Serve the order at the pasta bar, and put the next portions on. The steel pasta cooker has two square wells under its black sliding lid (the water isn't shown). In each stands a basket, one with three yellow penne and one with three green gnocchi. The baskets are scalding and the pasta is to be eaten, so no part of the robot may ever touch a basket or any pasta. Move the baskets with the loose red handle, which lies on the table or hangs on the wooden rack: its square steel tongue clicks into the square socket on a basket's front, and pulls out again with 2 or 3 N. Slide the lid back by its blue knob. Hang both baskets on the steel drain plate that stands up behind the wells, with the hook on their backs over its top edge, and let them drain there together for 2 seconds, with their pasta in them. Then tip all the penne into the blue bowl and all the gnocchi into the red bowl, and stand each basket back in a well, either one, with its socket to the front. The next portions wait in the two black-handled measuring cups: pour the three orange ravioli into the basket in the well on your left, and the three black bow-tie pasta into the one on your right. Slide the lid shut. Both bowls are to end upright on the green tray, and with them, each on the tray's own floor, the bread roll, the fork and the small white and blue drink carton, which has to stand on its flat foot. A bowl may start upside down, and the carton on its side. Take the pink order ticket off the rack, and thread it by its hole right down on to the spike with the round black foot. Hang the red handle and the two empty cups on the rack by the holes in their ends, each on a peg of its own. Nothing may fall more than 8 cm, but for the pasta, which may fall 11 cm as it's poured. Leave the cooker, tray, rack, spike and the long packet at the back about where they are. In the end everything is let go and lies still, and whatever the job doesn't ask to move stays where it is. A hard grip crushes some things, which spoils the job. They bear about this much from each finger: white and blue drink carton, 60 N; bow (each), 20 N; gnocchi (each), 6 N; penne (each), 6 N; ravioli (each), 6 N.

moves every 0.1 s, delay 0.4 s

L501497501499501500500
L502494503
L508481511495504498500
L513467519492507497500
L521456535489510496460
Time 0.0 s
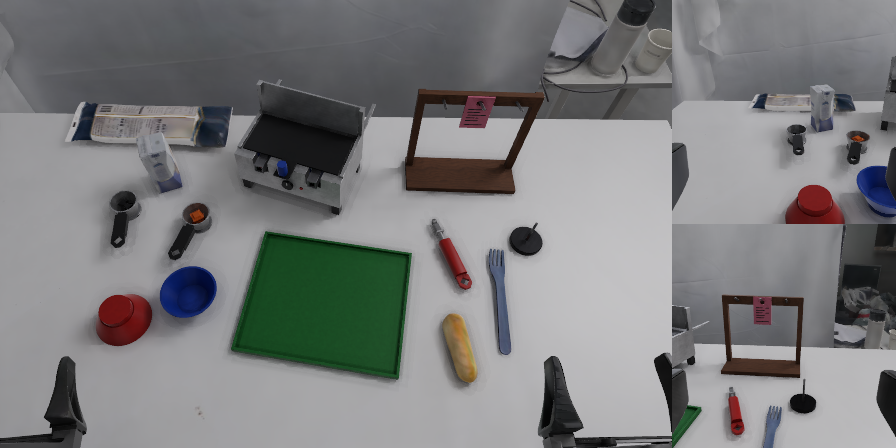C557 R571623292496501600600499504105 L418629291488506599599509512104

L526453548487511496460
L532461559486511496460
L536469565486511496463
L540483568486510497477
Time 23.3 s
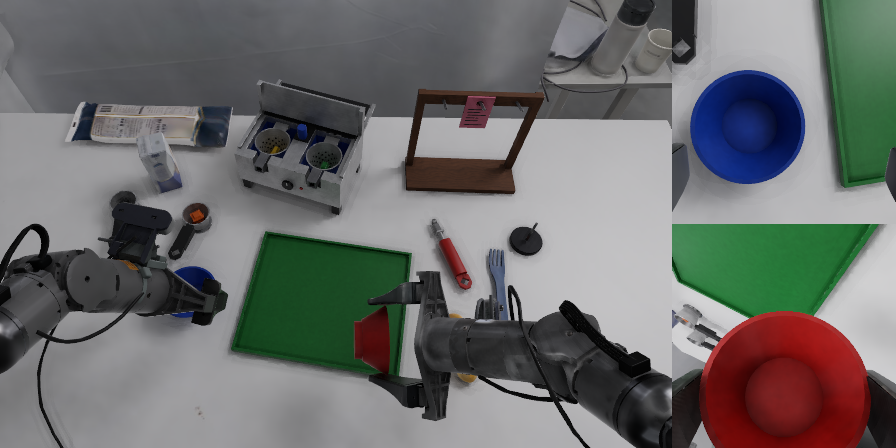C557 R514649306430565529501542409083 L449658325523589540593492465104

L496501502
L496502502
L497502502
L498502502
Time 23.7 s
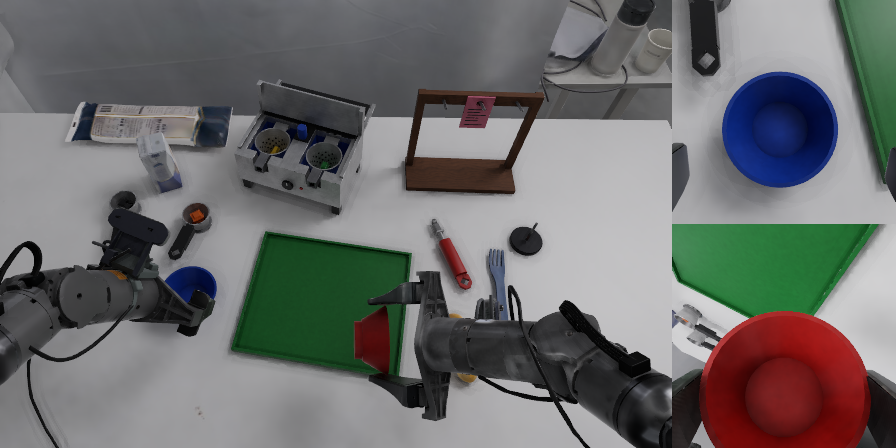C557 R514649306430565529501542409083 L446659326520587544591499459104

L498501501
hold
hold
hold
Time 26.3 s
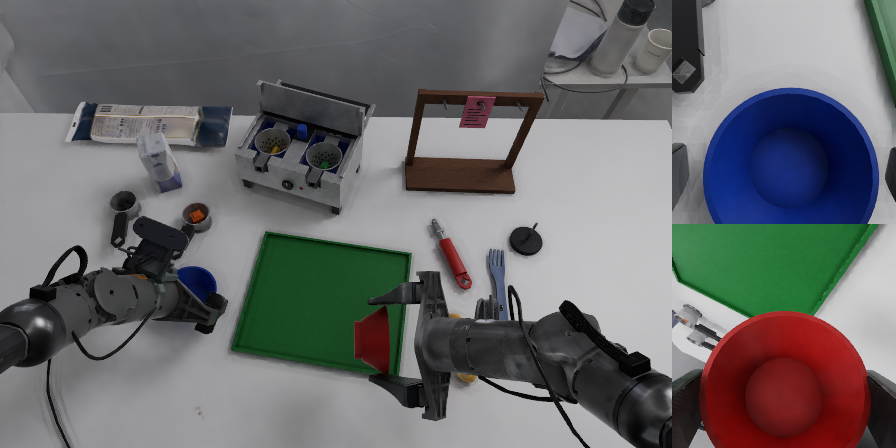C557 R514649306430565529501542409083 L448673332520587545591500459090

L500500500499500500489
hold
hold
hold
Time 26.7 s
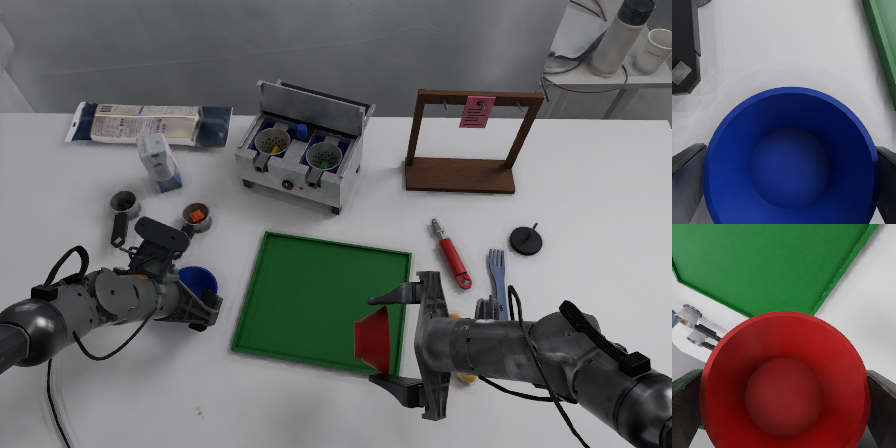C557 R514649306430565529501542409083 L448673332520587545591500459083

hold
hold
hold
hold
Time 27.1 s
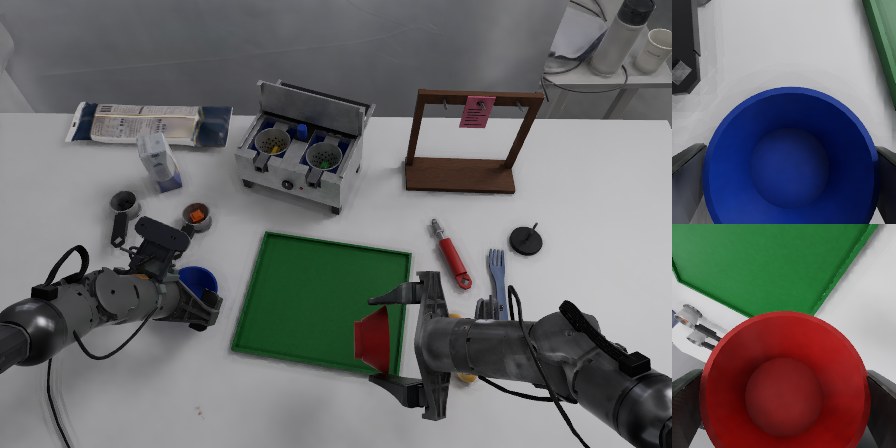C557 R514649306430565529501542409083 L448673332520587545591500458083

L500499498
L499498497499500500490
L503490496499501500490
L507482496500503500490
L524478492501511500490
L540474491504519501490
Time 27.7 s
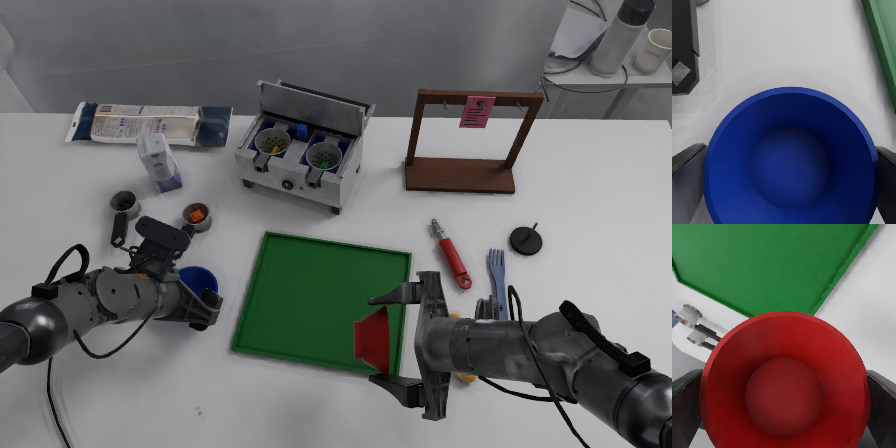C557 R514649306430565529501542409083 L448673332520587545591500459082

L559478486505527500490
L570483480505532500490
L567491480505529499490
L560496482504524498490
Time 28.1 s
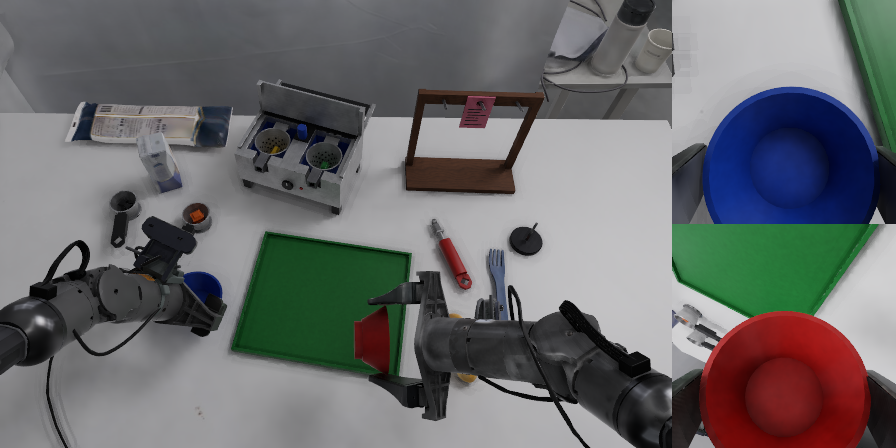C557 R514649306430565529501542409083 L454669328524589539587498450082

L538505489503515498490
L522510495502509498490
L510510501503503499490
L504509504503500499490
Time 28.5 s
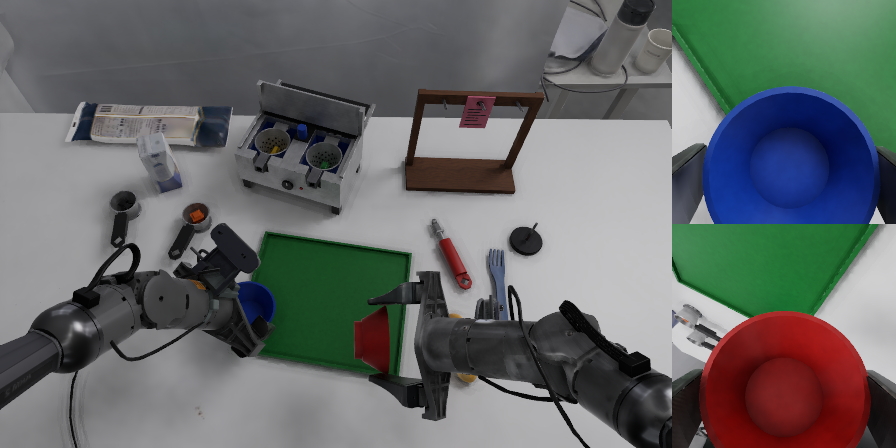C557 R514649306430565529501542409083 L475667321536588531565500424082

L501505504503499499490
L500502503
L499502501
L498502501
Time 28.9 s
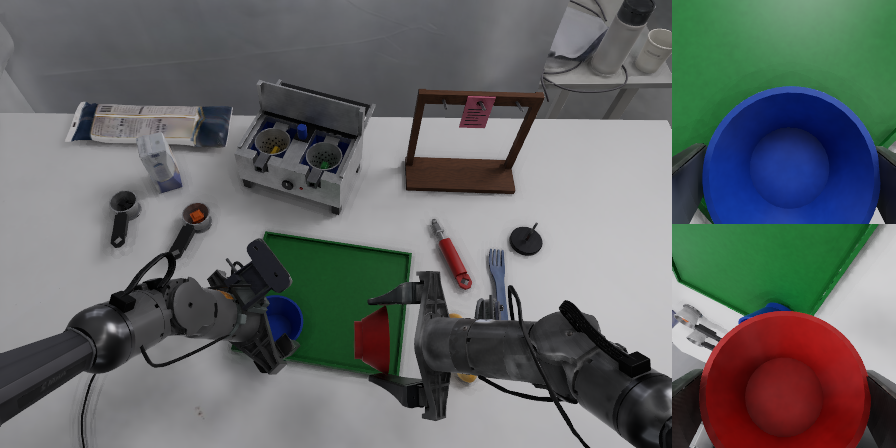C557 R514649306430565529501542409083 L481671319539588528559499419082

L498502501501500500523
L498502500501500500523
L498501500501499500514
L499499502
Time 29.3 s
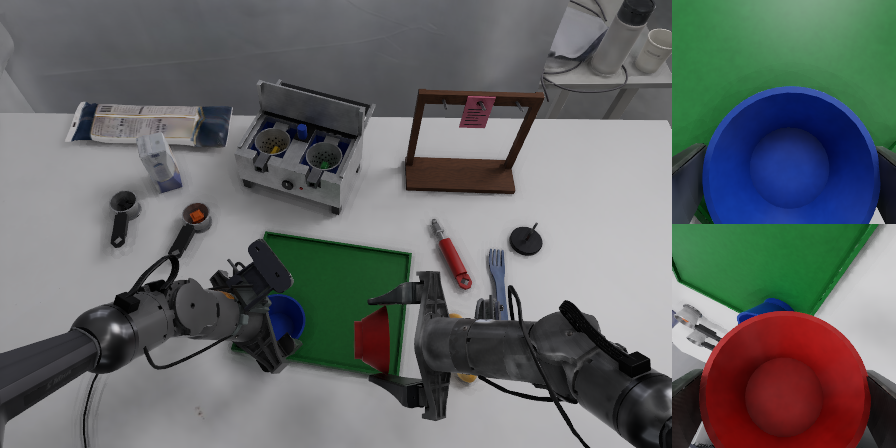C557 R514649306430565529501542409083 L481671320540587529559500419082

L499498502
L500498501
hold
hold
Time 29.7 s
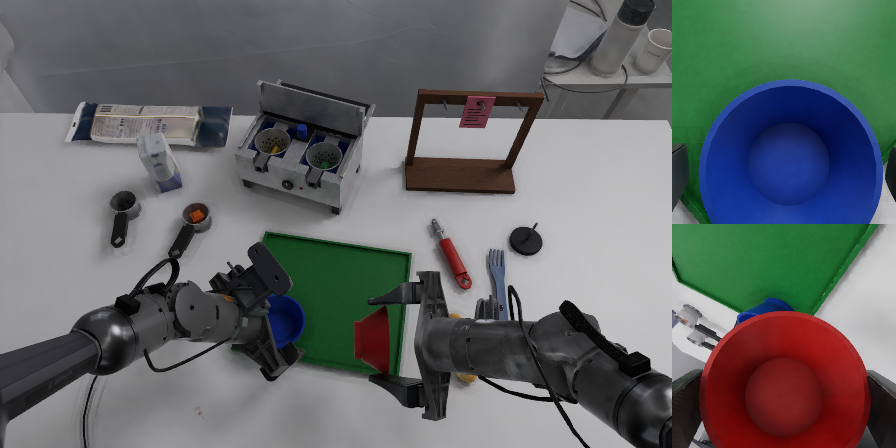C557 R514649306430565529501542409083 L481673319540587529559500419104

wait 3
L499498499500500501500
L498496497499500501500
L495489496
L494483494
L493478494500501500500
L492476496
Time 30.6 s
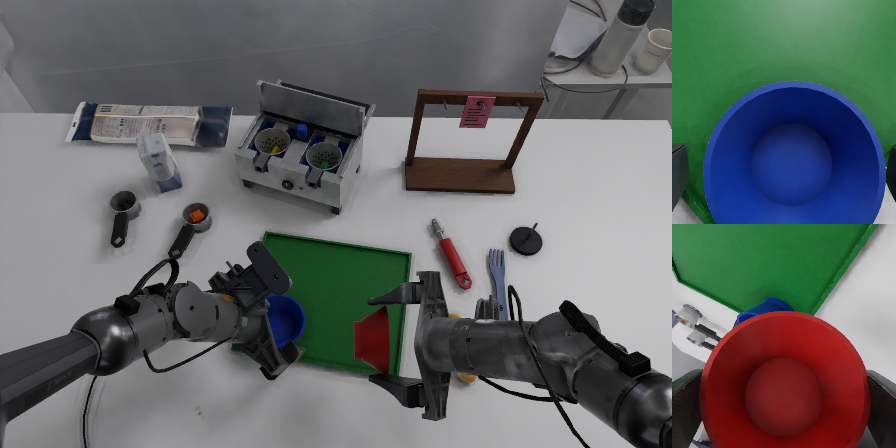C557 R514649306430565529501542409083 L481672320539587530560500420104

L493482497
L495489498
R501500499 L497493500
R503500499501499499490 L498496501
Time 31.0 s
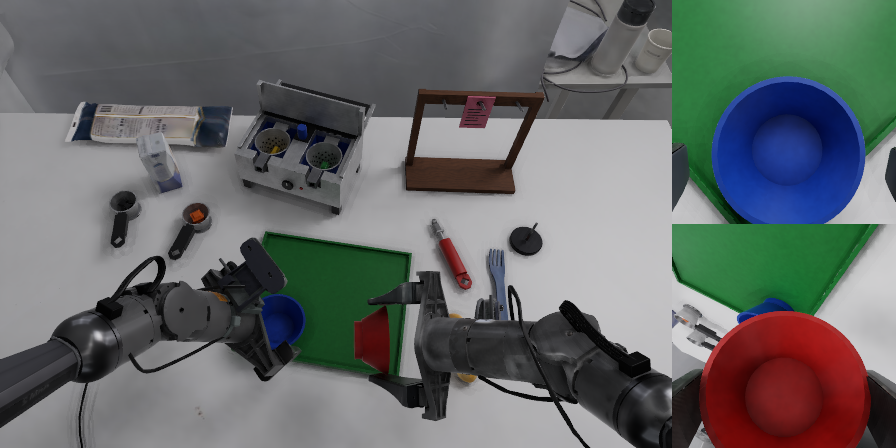C557 R514649306430565529501542409083 L479666318540587530559501419104

R505500499505495495490 L499497502
R508500500510491491490 L500497502
R507503503518484485490 L500497502
R506506507524479480490 L500497502
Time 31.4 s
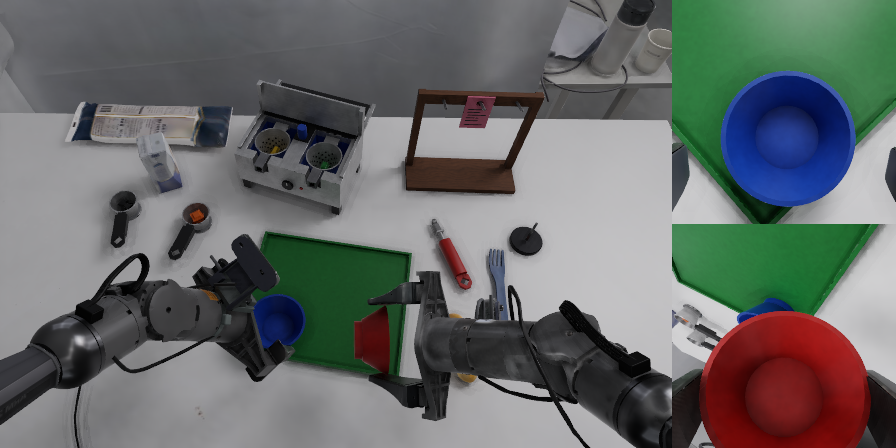C557 R515649306430565529501542409083 L478663317540587529559501419104

R503509510529474476490 L500497502
R500512512532472473490 L500498502
R498515513533470472490
R498515514533470471490
